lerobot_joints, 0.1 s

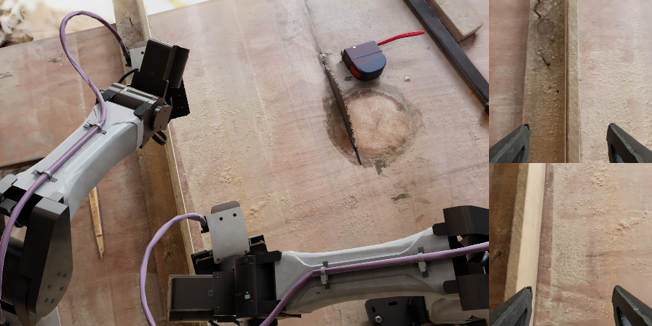R joints 80 96 64 -46 33 73, 147 12 107, 57 7 -82, 8 -100 -3, 58. L joints -33 115 85 -28 -20 -28, 450 81 110, 61 2 -79, 3 -100 0, 55. Camera -33 20 895, 38 -8 -92, -21 -98 0
{"right_j1.pos": 80.1, "right_j2.pos": 96.4, "right_j3.pos": 64.2, "right_j4.pos": -46.1, "right_j5.pos": 32.8, "right_j6.pos": 72.6, "right_grip.pos": 64, "left_j1.pos": -32.7, "left_j2.pos": 114.8, "left_j3.pos": 85.2, "left_j4.pos": -28.0, "left_j5.pos": -20.3, "left_j6.pos": -28.1, "left_grip.pos": 61}

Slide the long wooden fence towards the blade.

{"right_j1.pos": 84.1, "right_j2.pos": 101.9, "right_j3.pos": 72.6, "right_j4.pos": -55.1, "right_j5.pos": 32.4, "right_j6.pos": 79.7, "right_grip.pos": 64, "left_j1.pos": -32.7, "left_j2.pos": 114.8, "left_j3.pos": 85.2, "left_j4.pos": -28.0, "left_j5.pos": -20.3, "left_j6.pos": -28.1, "left_grip.pos": 60}
